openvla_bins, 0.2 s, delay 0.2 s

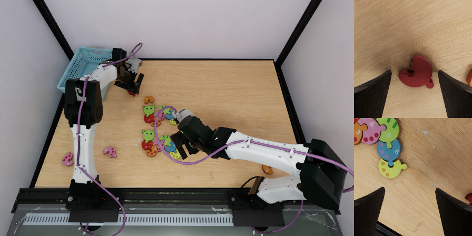R 45 104 810, -35 -3 94, 81 -51 29, 78. L -233 -150 1045, 22 5 97, 89 39 -22, 73. Camera 849, 0 -50 -86

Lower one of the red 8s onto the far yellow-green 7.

145 125 130 130 142 152 215 128 128 128 128 128 128 207
